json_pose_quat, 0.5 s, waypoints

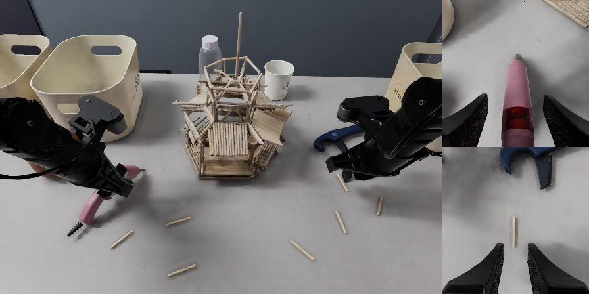R 330 -247 52, 32 6 -95, 18 -98 -1, 27. L 309 191 56, 42 -19 -89, -51 -86 -6, 60. Camera -18 -2 463, 71 0 -71, 2 -100 1
{"right": {"position": [0.330, -0.247, 0.052], "rotation": [0.018, -0.982, -0.091, -0.162], "gripper": 0.027}, "left": {"position": [0.309, 0.191, 0.056], "rotation": [0.037, 0.935, -0.265, 0.234], "gripper": 0.060}}

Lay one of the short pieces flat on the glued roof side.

{"right": {"position": [0.343, -0.242, 0.012], "rotation": [0.019, -0.982, -0.095, -0.160], "gripper": 0.026}, "left": {"position": [0.284, 0.202, 0.109], "rotation": [0.036, 0.934, -0.266, 0.236]}}
